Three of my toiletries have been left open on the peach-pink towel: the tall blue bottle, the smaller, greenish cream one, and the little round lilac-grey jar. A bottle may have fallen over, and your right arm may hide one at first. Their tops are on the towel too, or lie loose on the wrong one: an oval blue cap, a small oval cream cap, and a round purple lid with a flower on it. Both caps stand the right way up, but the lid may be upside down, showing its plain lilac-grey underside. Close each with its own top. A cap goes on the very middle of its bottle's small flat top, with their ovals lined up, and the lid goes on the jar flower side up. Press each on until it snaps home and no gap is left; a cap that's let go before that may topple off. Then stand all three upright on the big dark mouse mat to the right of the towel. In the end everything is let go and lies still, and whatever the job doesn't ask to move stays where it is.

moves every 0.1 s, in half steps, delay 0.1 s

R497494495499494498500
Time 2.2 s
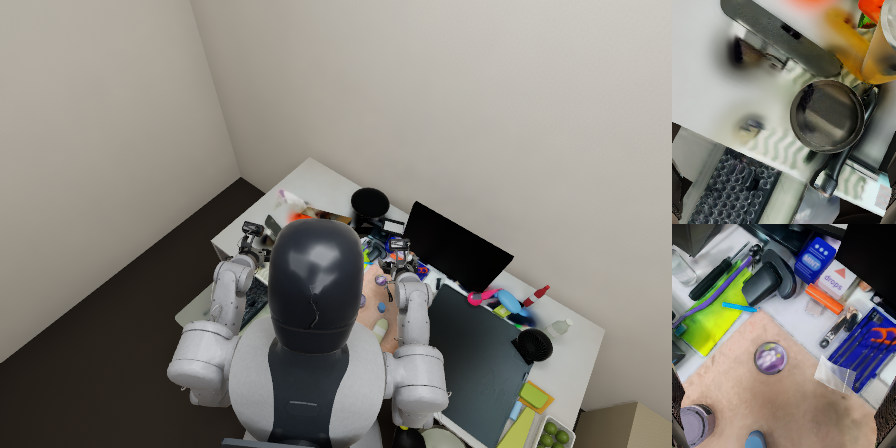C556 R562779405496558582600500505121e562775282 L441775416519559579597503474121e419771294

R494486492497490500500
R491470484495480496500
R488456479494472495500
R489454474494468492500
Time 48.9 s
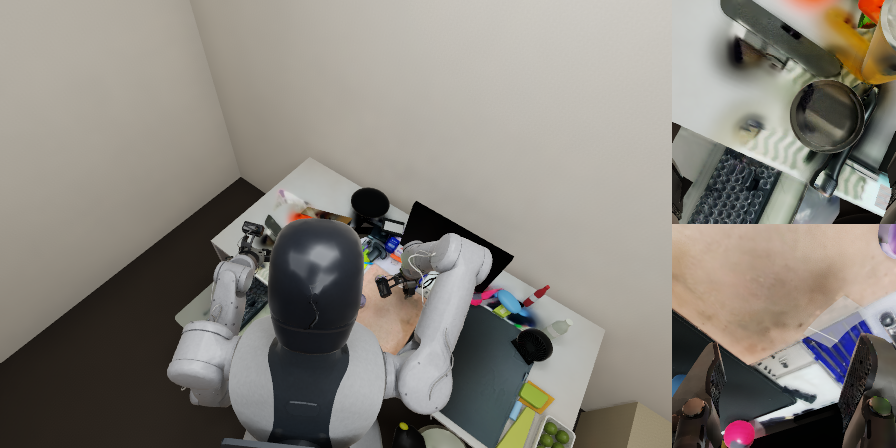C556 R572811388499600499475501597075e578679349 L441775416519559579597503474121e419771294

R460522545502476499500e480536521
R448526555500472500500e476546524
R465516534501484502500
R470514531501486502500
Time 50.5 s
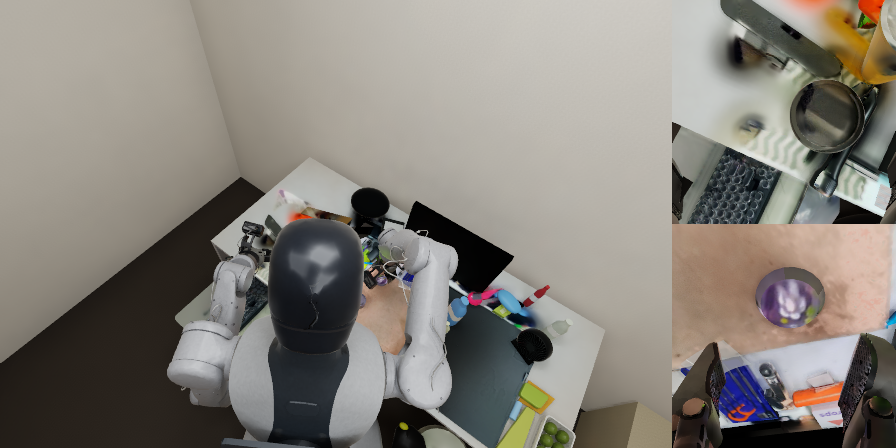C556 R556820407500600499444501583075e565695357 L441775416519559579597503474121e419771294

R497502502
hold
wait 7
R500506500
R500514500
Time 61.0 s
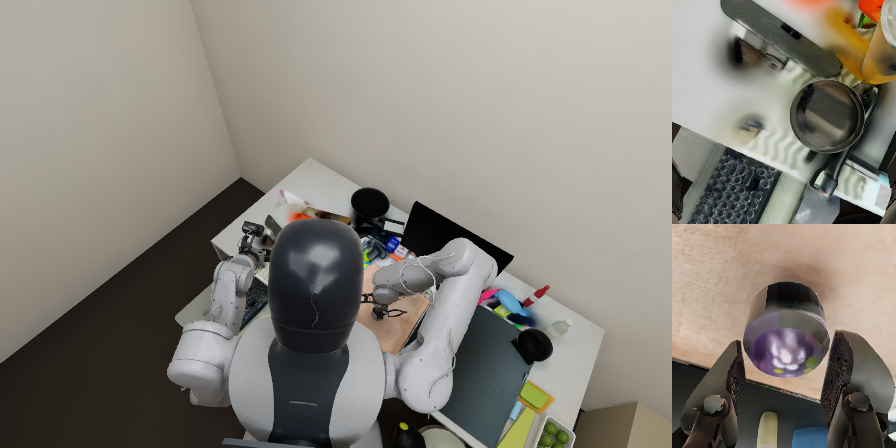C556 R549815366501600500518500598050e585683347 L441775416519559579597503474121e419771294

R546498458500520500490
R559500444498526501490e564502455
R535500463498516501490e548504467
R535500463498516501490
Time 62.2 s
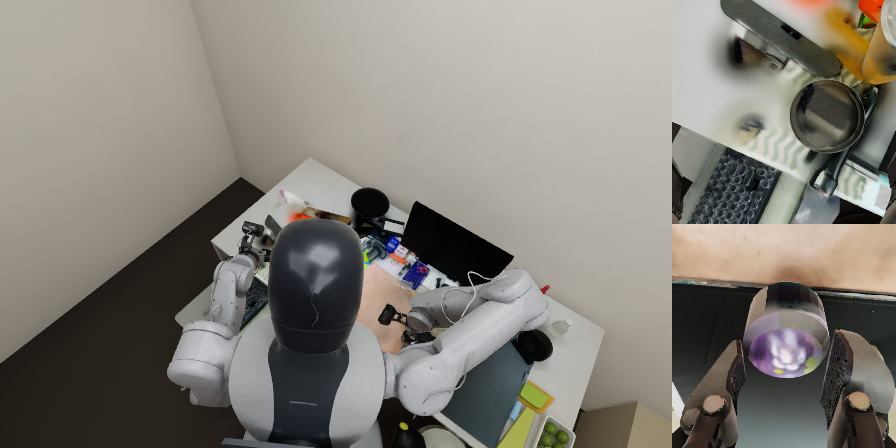C556 R576815343501600500555500583050e608682325 L441775416519559579597503474121e419771294

R540500460500518500490
R547502455498520501490
R528502471501514502490
R523508477500512500490
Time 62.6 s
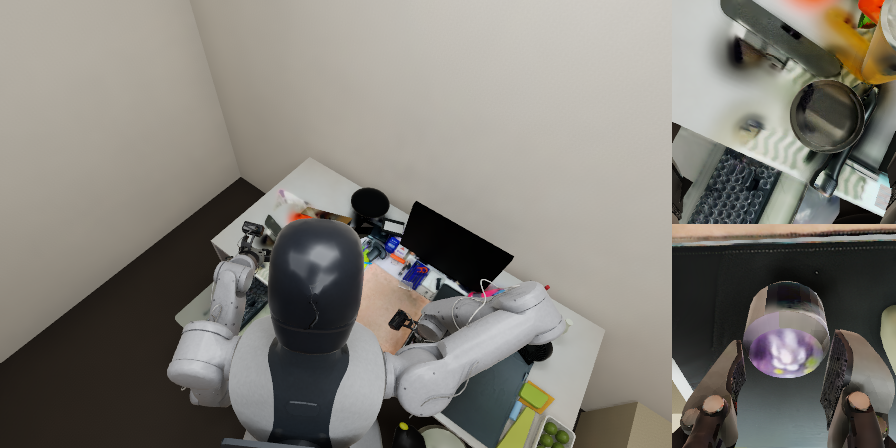C556 R584815337500600500564500577050e612681317 L441775416519559579597503474121e419771294

R517512479500510500490
R518514480500508500490
R516512484500506500490
R509514491
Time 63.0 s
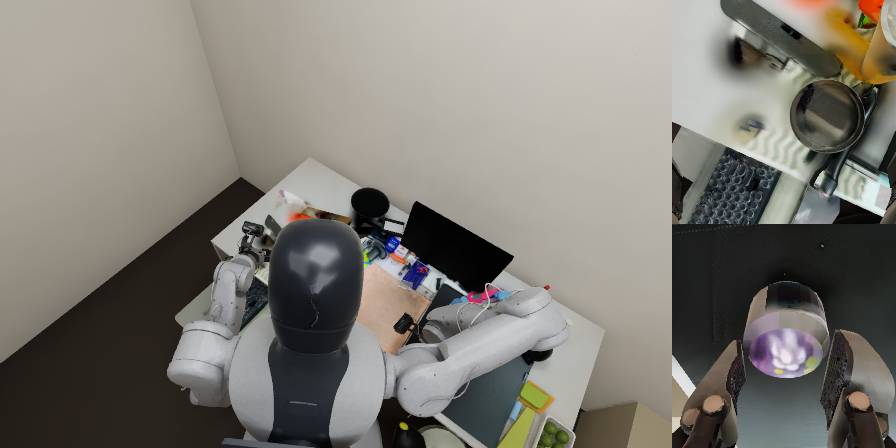C556 R587817333500600500569500573050e613681315 L441775416519559579597503474121e419771294

R503516498
R500516497
R499516496
R499512496
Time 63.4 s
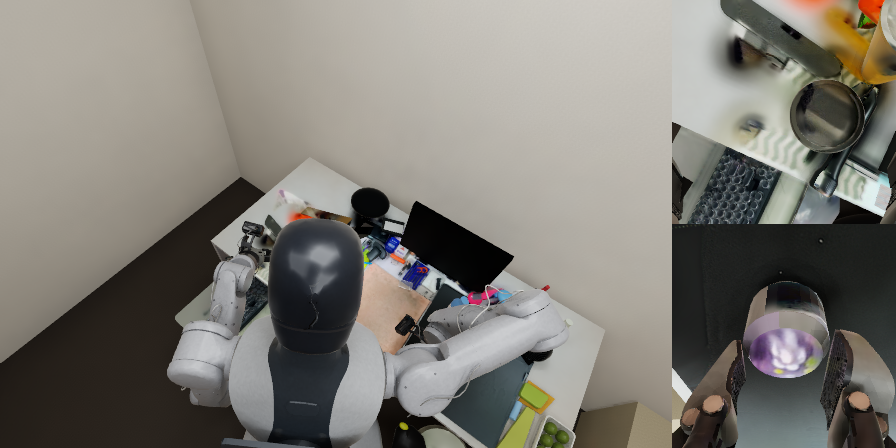C556 R588820332501600500569500572050e614684314 L441775416519559579597503474121e419771294

R498510497
R499510498
R499506498
R499504498
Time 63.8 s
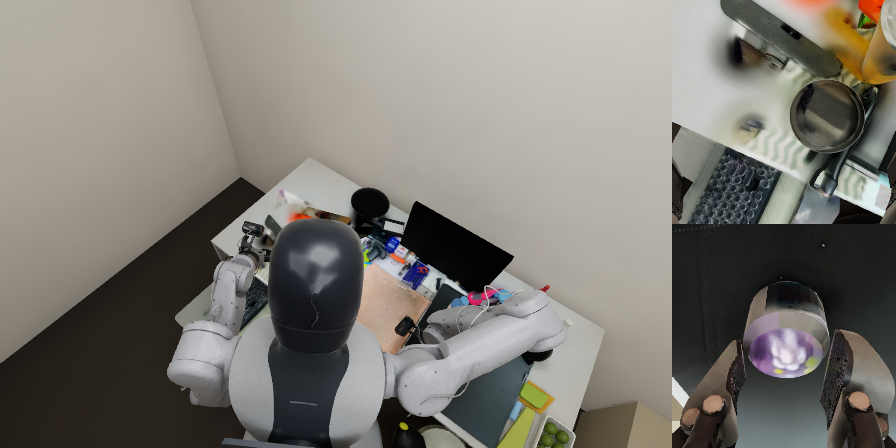C556 R588821332500600500569500572050e615685315 L441775416519559579597503474121e419771294

hold
hold
hold
R500502497500502500522
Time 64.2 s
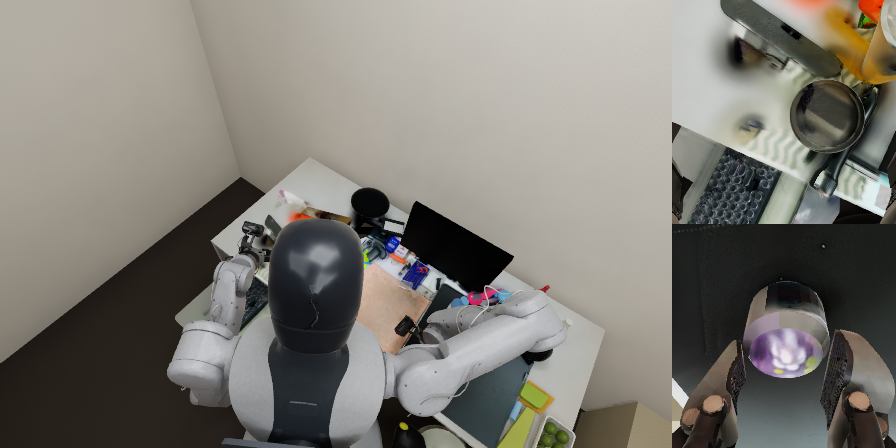C556 R588822332500600500569500572050e615686315 L441775416519559579597503474121e419771294

R500500497500502500522
R499500498498500501519
hold
hold
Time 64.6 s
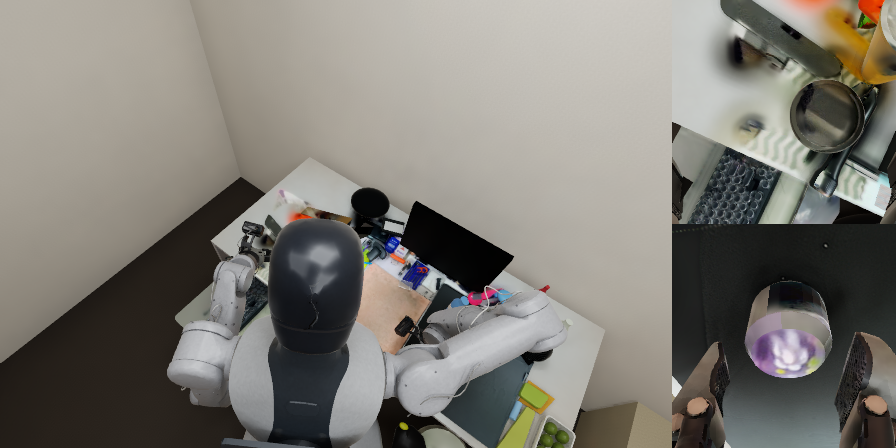C556 R588822332500600500570500572070e615686315 L441775416519559579597503474121e419771294

hold
hold
R500488500
R500478500
R485460513
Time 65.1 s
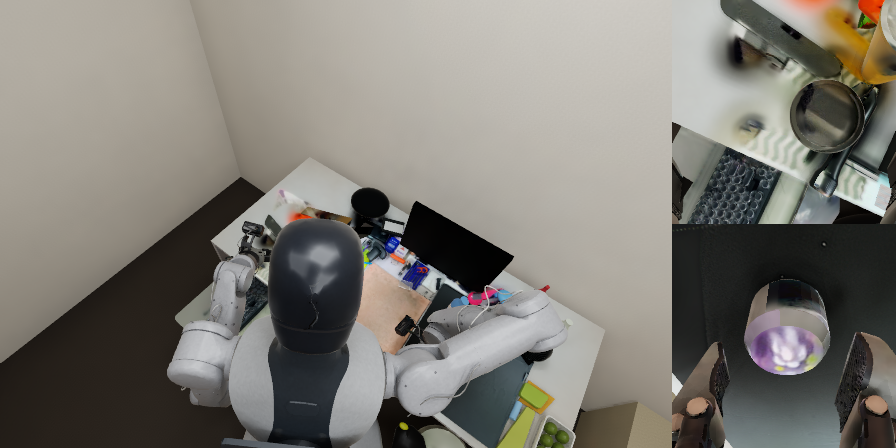C556 R588820332500600499570500572070e614684315 L441775416519559579597503474121e419771294

R470448523
R461454535
R462470534
R466480528
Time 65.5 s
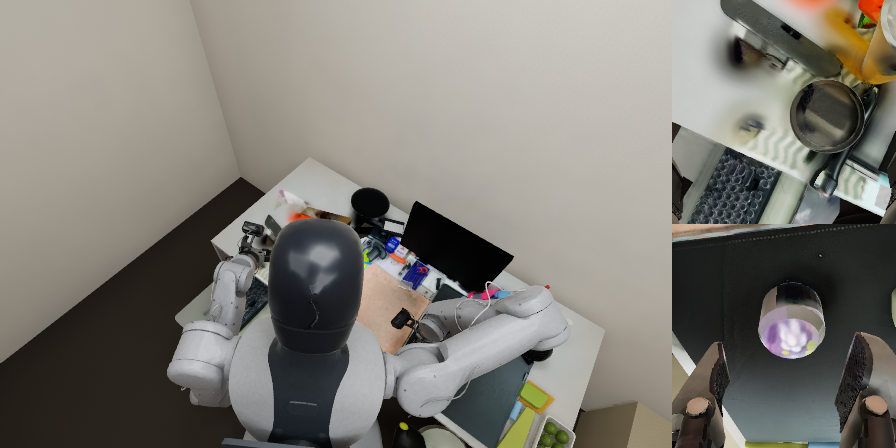C556 R583812336500600499570500571070e613679315 L441775416519559579597503474121e419771294

R472486519
R477490516
R485494510
R489494508
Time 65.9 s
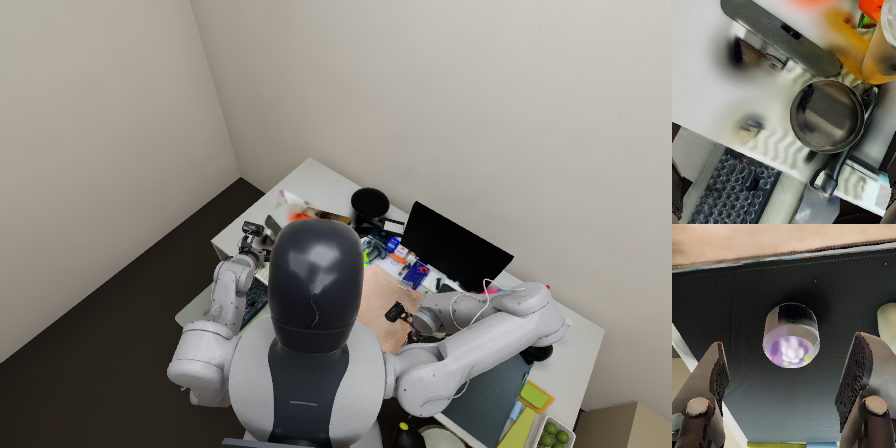C556 R578810340500600500570500572070e612679316 L441775416519559579597503474121e419771294

R489494505
R487494509
R486496508
R489496508
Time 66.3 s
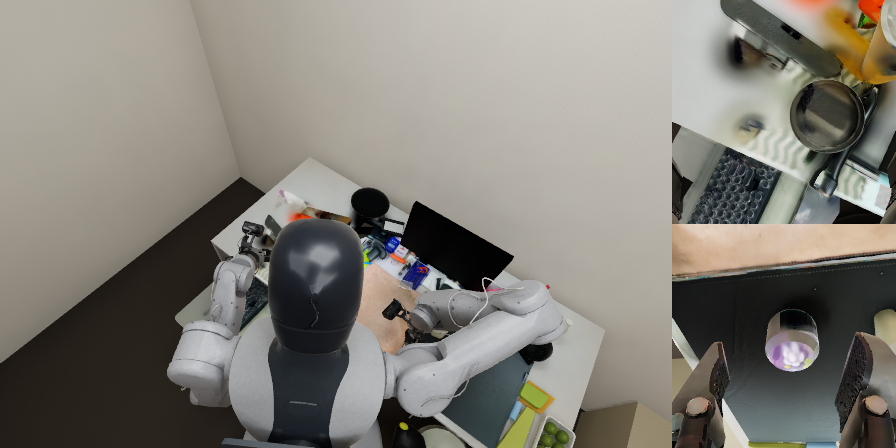C556 R576809342500600500570500572070e611679318 L441775416519559579597503474121e419771294

R492496506
R497498502
hold
hold
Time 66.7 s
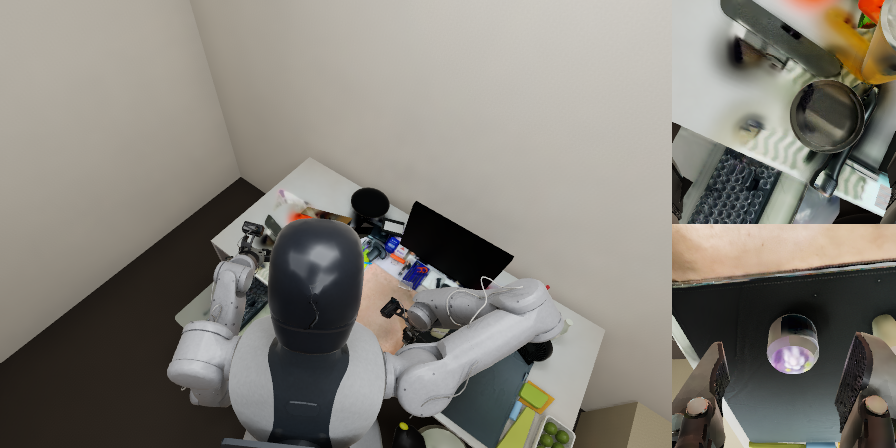C556 R574808343500600500570500572070e611679318 L441775416519559579597503474121e419771294

hold
hold
hold
hold
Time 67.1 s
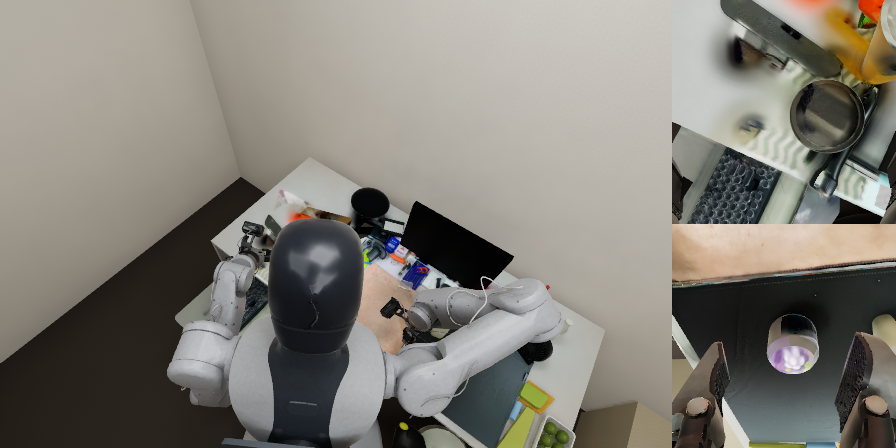C556 R574808343500600500570500572070e611679318 L441775416519559579597503474121e419771294

hold
hold
hold
hold
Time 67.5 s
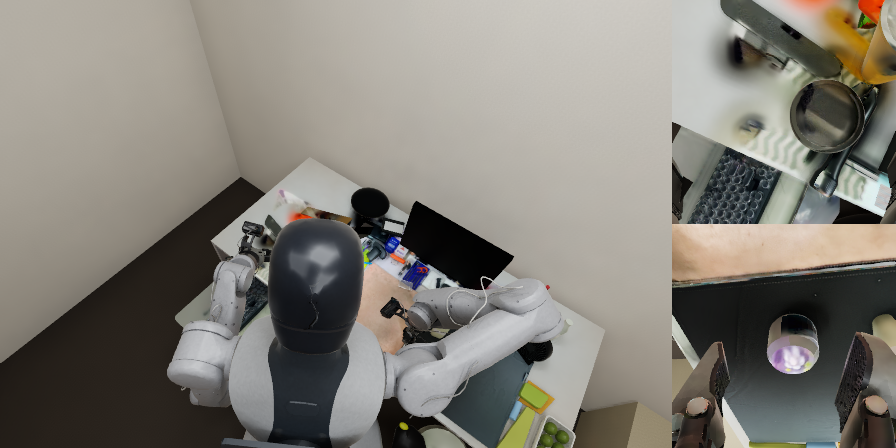C556 R574808343500600500570500572070e611679318 L441775416519559579597503474121e419771294

hold
hold
hold
hold
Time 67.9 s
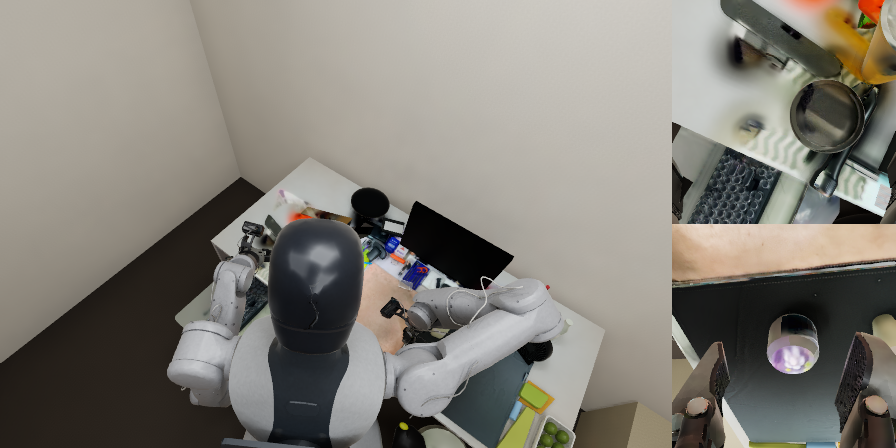C556 R574808343500600500570500572070e611679318 L441775416519559579597503474121e419771294

done
